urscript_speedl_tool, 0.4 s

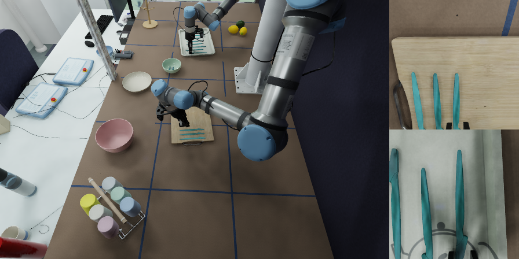R -34 973 1419, 0 100 0, 7 0 -100, 22. L -42 920 671, 37 93 3, -8 0 100, 16. Camera 994, 0 82 57, 100 0 0

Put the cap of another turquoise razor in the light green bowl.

speedl(in_tool([0.000, -0.001, 0.001, 0.00, 0.00, 0.00]), a=5) # right
rq_move(190) # right
speedl(in_tool([0.000, 0.000, 0.000, 0.00, 0.00, 0.00]), a=5) # left
rq_move(209) # left
